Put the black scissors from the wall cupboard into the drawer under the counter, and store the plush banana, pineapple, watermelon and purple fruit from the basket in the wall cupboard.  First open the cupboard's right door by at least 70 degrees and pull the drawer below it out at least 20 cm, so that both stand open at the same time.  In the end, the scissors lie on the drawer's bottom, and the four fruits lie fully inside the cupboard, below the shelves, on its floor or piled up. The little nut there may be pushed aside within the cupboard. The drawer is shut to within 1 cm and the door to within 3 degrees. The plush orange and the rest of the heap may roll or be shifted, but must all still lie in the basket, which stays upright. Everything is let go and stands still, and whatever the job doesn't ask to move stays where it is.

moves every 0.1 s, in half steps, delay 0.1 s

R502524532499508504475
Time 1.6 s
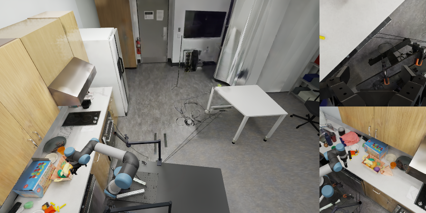C540 R323831421500600499560501580085

R503550564498516509475
R506578602498524512476
R507590613497528513491
R509598623496530515500
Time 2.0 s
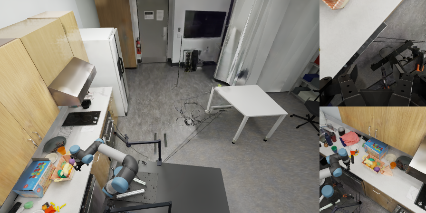C540 R324841434494600499568505573060

R509598620496530515500
R509598620496530515500
R509598620496530515500
R509600620496530515500
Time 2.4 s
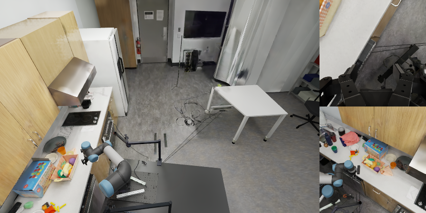C540 R325858457484599499580514558060

R509600620497528513500
R509602620496530515500
R509602617496530515500
R502610609496530515500
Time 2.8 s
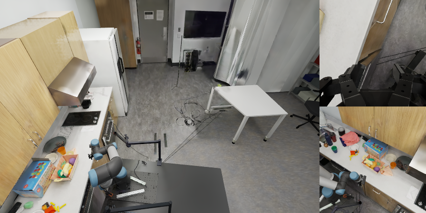C540 R326875480474597502588522542060

R497616603496530515500
R487628584494528513500
R480636573494528513500
R469644555494526513500
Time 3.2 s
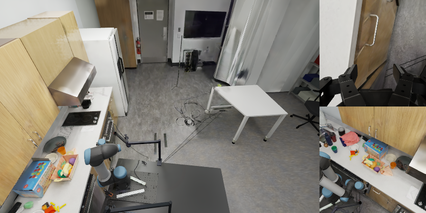C540 R324896499466594506591532525060

R464644545494528513500
R469620529496522512500
R474594523497516507500
R488548511498508503500
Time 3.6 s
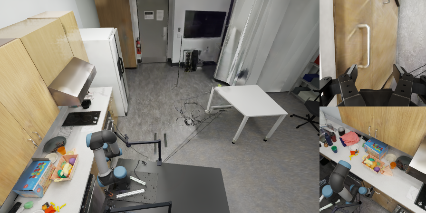C540 R318920508460591510591539510060

R496522502
R501502496
R501502496
R501502496
R502502497
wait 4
R490524503
R481548505
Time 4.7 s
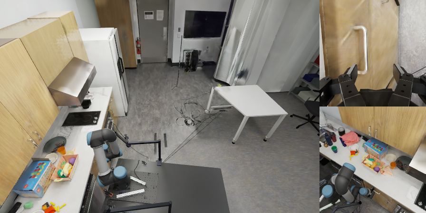C540 R317925509459591510591540507060

R474564507
R475562508
R497538507501500498500
R516516505501500496500
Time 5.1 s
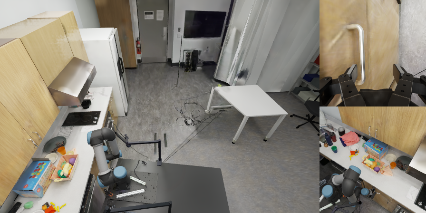C540 R313935510459591510591540507060

R545498505502500491500
R561498507502500488500
R571498508503500487500
R568498508503500487500
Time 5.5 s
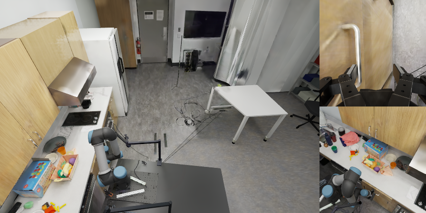C540 R321936510464593511593535508060

R553498507502500488500
R542498505501500493500
R529466495
R523432487
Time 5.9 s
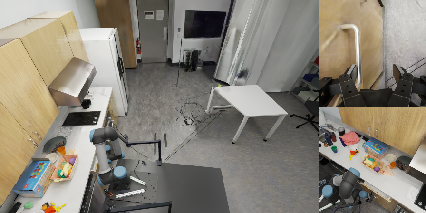C540 R330935511470595511595529508060

R508392468
R496378453
R464396430494498511500
R435424418487496520500
